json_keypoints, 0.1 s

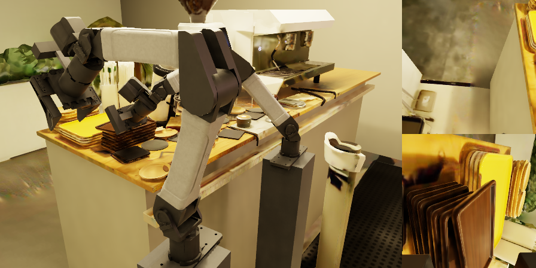R 515 -57 102, 82 -10 -56, 56 -2 83, 27. L 341 311 233, 77 0 -64, 0 -100 0, 74. Camera -338 736 481, 53 -77 -36, -82 -57 0
{"right": {"points": [416.0, -45.0, 168.9, 501.7, -56.7, 82.4, 528.2, -57.8, 121.8]}, "left": {"points": [248.8, 310.8, 309.9, 341.2, 263.7, 233.3, 341.1, 357.7, 233.0]}}

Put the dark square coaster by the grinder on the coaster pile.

{"right": {"points": [401.8, -43.0, 182.1, 481.4, -50.5, 89.5, 510.7, -53.2, 127.2]}, "left": {"points": [248.8, 310.8, 309.7, 341.1, 263.7, 233.1, 341.0, 357.7, 232.8]}}
